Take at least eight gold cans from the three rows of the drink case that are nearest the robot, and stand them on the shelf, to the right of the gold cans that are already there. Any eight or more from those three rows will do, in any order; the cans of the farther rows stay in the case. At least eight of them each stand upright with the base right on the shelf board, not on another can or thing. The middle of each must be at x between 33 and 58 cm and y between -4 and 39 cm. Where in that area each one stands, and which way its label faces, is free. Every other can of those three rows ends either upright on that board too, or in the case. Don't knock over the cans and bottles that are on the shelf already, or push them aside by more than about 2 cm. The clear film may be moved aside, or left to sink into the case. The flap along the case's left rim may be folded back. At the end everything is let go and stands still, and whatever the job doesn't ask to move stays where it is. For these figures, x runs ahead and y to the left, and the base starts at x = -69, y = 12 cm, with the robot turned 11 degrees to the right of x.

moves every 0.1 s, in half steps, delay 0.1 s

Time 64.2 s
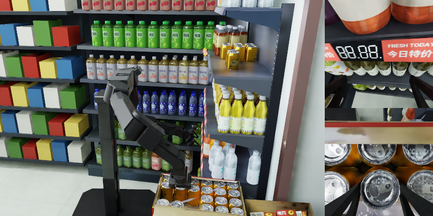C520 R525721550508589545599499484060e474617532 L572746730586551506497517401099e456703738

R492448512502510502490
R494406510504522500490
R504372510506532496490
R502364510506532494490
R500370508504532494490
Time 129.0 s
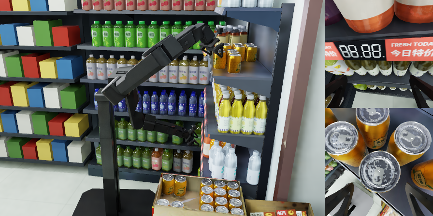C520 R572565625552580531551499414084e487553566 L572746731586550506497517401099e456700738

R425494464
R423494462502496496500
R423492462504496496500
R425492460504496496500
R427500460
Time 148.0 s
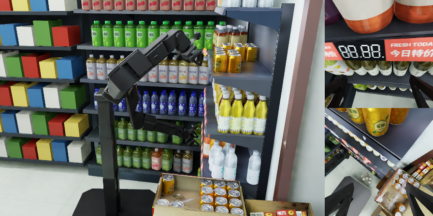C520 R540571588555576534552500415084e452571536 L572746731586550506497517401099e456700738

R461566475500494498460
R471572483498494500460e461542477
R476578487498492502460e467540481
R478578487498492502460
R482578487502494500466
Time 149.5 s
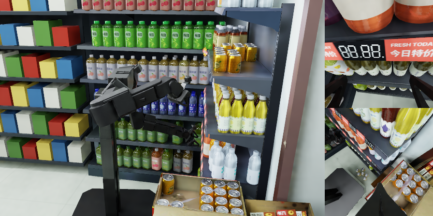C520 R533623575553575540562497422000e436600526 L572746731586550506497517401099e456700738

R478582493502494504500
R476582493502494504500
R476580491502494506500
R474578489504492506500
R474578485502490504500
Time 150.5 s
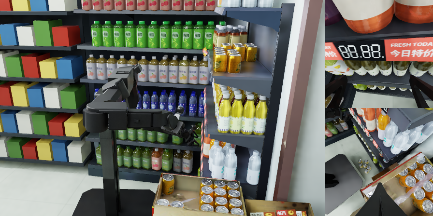C520 R524658569543576549578497438000e433604525 L572746731586550506497517401099e456700738

R467574477500484506500
R469572477500484506500
R469568479500484506500
R469568481498482506500
R467568481498482506500
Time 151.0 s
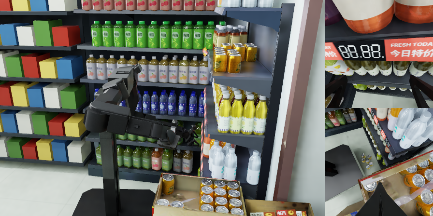C520 R516675564533577555588497452000e437604525 L572746731586550506497517401099e456700738

R467568481498482506500
R465566483498480504500
R465566483498480504500
R468568487498480506500
R474566489498478506500
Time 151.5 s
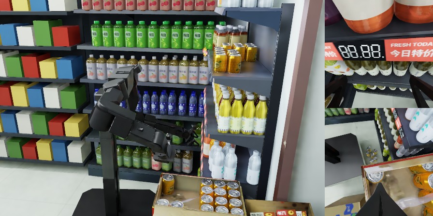C520 R509692560521578558595497469000e444604525 L572746731586550506497517401099e456700738

R478552493498482506500e534516501
R486544494500490504500e522522501
R494536496502494500500
R500532496500494500500
R504522502500492498500
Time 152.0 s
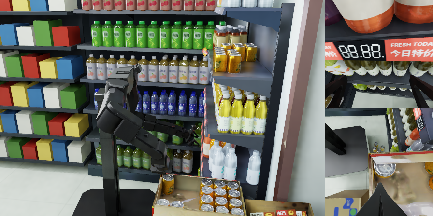C520 R505703558513579560598499480000e452606526 L572746731586550506497517401099e456700738

R498522500
R492520498500498504500
R492518498500496504500
R494516500
R494518500500496502500
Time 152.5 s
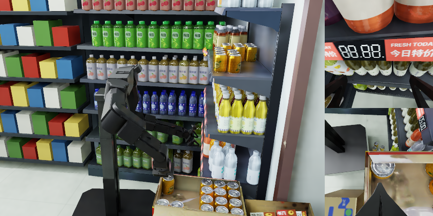C520 R506707558511579561599498484000e457608526 L572746731586550506497517401099e456700738

R492518500
R494510502e500510500
R496502502e494506498
hold
R504494496
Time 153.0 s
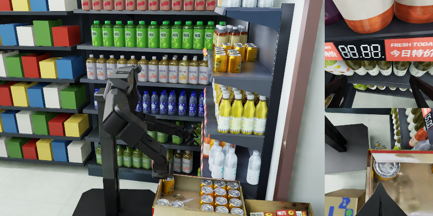C520 R504710559509579561599500486000e459610527 L572746731586550506497517401099e456700738

R502496496
R502496498
R500496498
R502496500
R502496502
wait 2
R503514524
R505530548
R498538554
R486546552504492506500
R503530526502496506500
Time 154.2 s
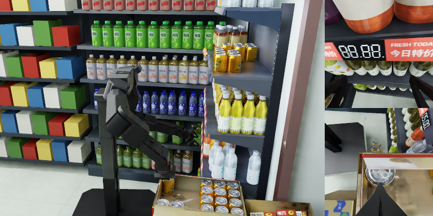C520 R508715564512579560599497485000e462612527 L572746731586550506497517401099e456700738

R520514507502498506500
R536512499
R548512494
R541498483496498498540
R531484475494498498540
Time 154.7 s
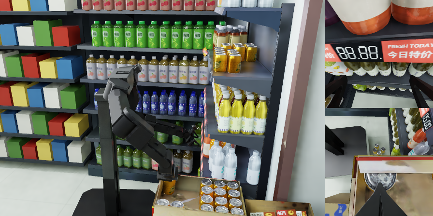C520 R513716563510578562599500485008e467614529 L572746730586550506497517401099e457700738

R511486482498500500540
R508492492500502498540
R500518510498500500540
R501534524498500500531
R498540546502500502515
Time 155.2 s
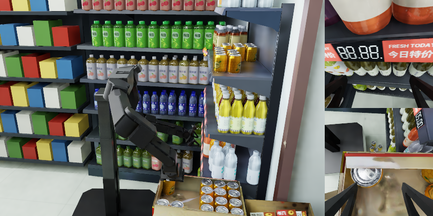C520 R517716561512579560599497484082e468614529 L572746730586550506497517401099e457700738

R496544562502496506505
R492538554502494506500
R488536553502490504500
R484534547502490506460 B501501506
R480534543502490508460 B501501509
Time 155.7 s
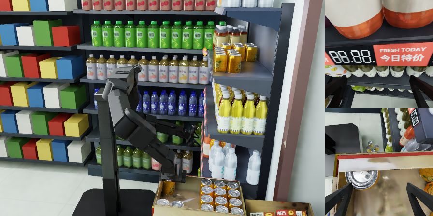C520 R516716561515579560598497479075e468615529 L573746727586550504495517402099e458700737

R478536539500490506460e521526509 B501501512
R482530539502490506460 B501501513
R500500500500500500462 B500500500
R500500500500500500477 B500500500
R504502502
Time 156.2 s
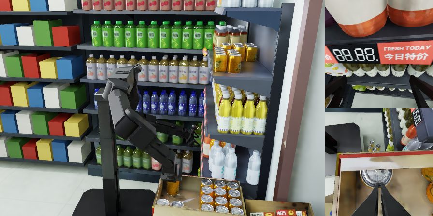C520 R517716561515580559598497479000e468615529 L572746729586550505496517402099e457700738

R498504506
R496504506
R494502508
R494484508502492504500
R494466508504484508500
R502468498504488502500
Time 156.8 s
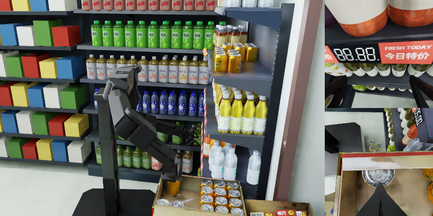C520 R515714561509579560599501484000e468614529 L572746729586550505496517402099e457700738

R504484492
R493496486
R493496484
R493494480
R491494476
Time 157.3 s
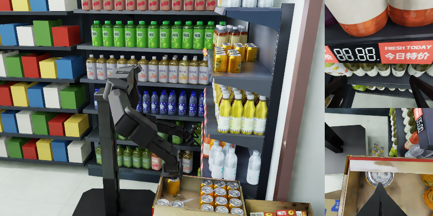C520 R516711561508578562599500488000e468613529 L572746729586550505496517402099e457700738

R493494478
R497498484498504500540
R499498488498502500540
R500498490498502500540
R500500490498502500540
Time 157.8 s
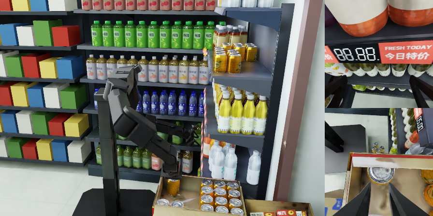C520 R515711560508578562599500488042e467612529 L572746729586550505496517402099e457700738

R500500492500502500535
R500500492498502500521
R498500494498502500507
hold
hold
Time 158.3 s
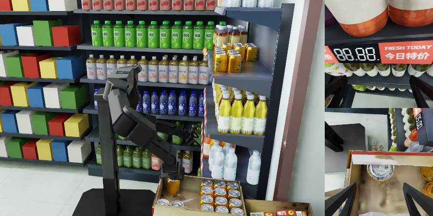C520 R515711558508579561599500486076e467612529 L572746729586550505496517402099e457700738

hold
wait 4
R502512500
R504524496
R502538500
R494550506
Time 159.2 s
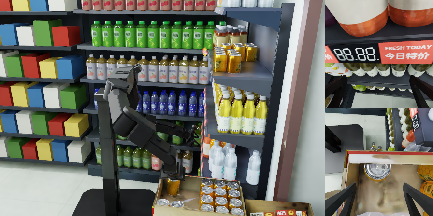C520 R516712557511579561599498485076e467613529 L572746729586550505496517402099e457700738

R493544514
R495534512
R497524520
R497518530
R498514548
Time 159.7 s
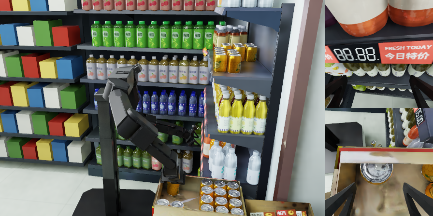C520 R517717559511580559599498484076e471616530 L572746729586550505496517402099e457700738

R499510566504494502500
R495514560506492504500
R492516544504494504500
R495522530
R493522530
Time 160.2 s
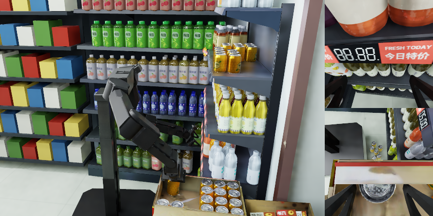C520 R517720566510580559599499484076e473617531 L572746729586550505496517402099e457700738

R493518528504496502500
R493512522
R493508516502496502460
R493508516502496502460
R495508514502496502460
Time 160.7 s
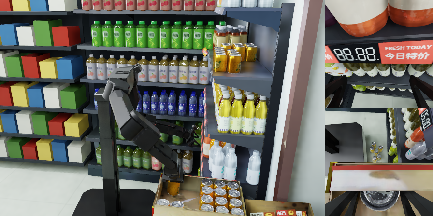C520 R517721567510580560599499485061e473618531 L572746729586550505496517402099e457700738

R495506514502496502460
R495506514502498502460
R495506512502498502460
R491504488
R490500462
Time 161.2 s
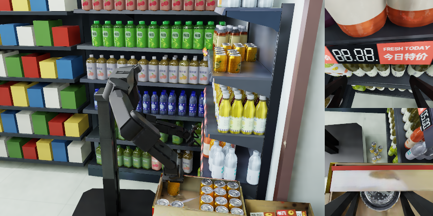C520 R517721567510579561599498485061e473618531 L573746729586550505496517402099e457700738

R489498438
R494498420494504500490
R501474432492512500490
R502452450492518500490
R504410464496532496490
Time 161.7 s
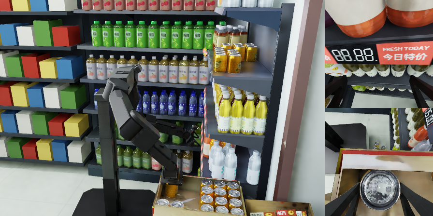C520 R514719559507579560599503484061e469616530 L572746729586550505496517402099e457700738

R509380480500538494490
R514362493504536492490
R514366493502536492490
R508414496502520492490
R504458494502506492490
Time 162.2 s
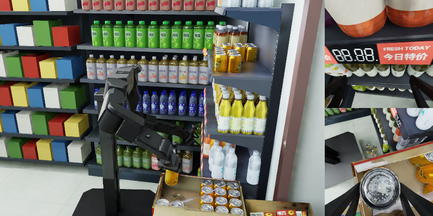C520 R515694558525579556590502456061e451606525 L573746729586550505496517402099e457700738

R502490490
R504490492
R504490494
R504490492
R504490494
R502494494
